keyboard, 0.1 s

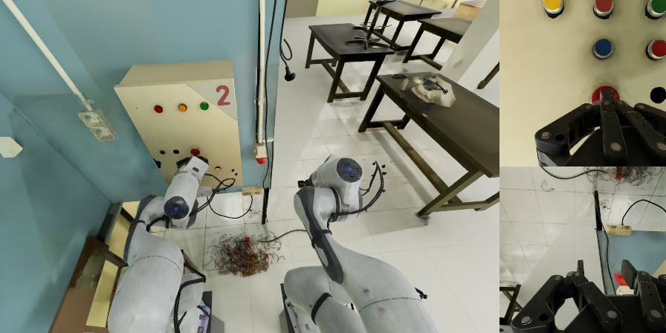R 233 695 508, -3 87 50, -99 2 -11, 54. L -252 597 601, -8 33 94, -100 1 -9, 1. Camera 1890, -2 75 67, 100 3 0

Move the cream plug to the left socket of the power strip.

R> a2 f9 w6 x7 L> r1 s2 x1
